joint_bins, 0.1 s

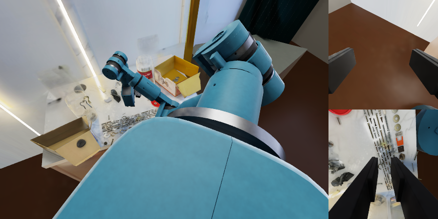R joints 127 -90 80 92 5 -128 -21, 420 -451 166, 2 -3 -100, -53 85 -4, 16. L joints -79 -88 105 -102 18 45 -21, 527 426 45, 74 2 -67, 0 -100 -3, 72. Torso joints 343. Base. Head -63 54. Camera 27 -56 841, 26 -52 -81, -89 -45 0

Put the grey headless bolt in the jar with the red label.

120 119 124 128 121 134 137 55 128 128 128 128 128 128 128 255 128 128 128 128 128 128
